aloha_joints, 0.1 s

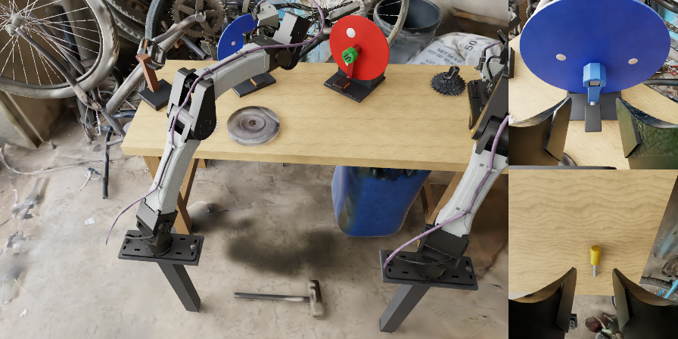R joints -24 111 101 -64 -8 -25, 368 -488 595, 29 1 -96, 3 -100 0, 46. L joints -36 129 123 -32 -68 -36, 526 129 697, 79 57 -23, 59 -81 0, 57. Camera -410 -17 1332, 61 12 -78, 12 -99 -6
[-0.631, 2.253, 2.138, -0.552, -1.188, -0.636, 0.66, -0.426, 1.945, 1.754, -1.119, -0.135, -0.441, 0.52]

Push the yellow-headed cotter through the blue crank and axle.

[-0.631, 2.253, 2.138, -0.552, -1.188, -0.636, 0.67, -0.421, 1.951, 1.692, -1.031, -0.124, -0.430, 0.53]
